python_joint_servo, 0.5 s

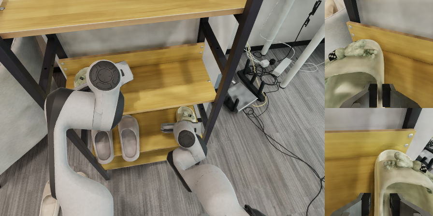R joints -27 -20 34 -150 -12 173 74, 520 -184 362, 65 -11 -75, -15 -99 2, 25. L joints 25 -17 -35 -85 9 106 13, 515 130 761, 61 19 -77, 34 -94 4, 6. Camera -1 7 1328, 55 -10 -83, -17 -98 0
right.servo_j([-0.467, -0.350, 0.601, -2.616, -0.204, 3.012, 1.287])
right.gripper.move(0.025)
left.servo_j([0.439, -0.300, -0.608, -1.480, 0.149, 1.852, 0.226])
left.gripper.move(0.006)

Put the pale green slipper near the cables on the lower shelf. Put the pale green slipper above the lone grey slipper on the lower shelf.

right.servo_j([-0.179, -0.711, 0.471, -2.621, -0.018, 2.440, 1.253])
right.gripper.move(0.030)
left.servo_j([0.339, -0.606, -0.547, -1.636, 0.048, 1.733, 0.226])
left.gripper.move(0.000)
